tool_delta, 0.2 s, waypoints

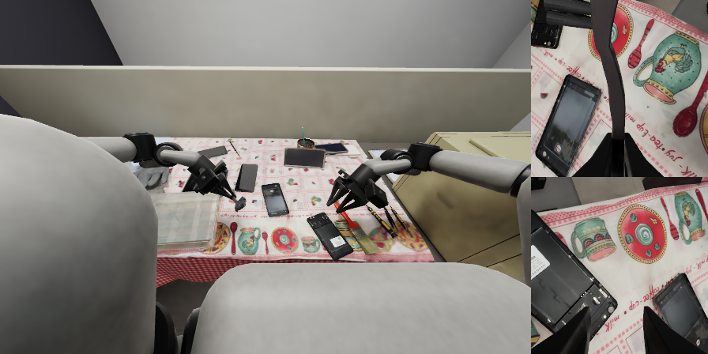R 198 396 284, -60 73 -33, -80 -50 34, 33. L -94 375 305, 64 73 -24, -71 45 -54, 7. Base. Camera 508, 0 70 71, 100 0 0

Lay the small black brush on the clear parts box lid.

R492484496512493492501 L490511492490492507493 B500500500
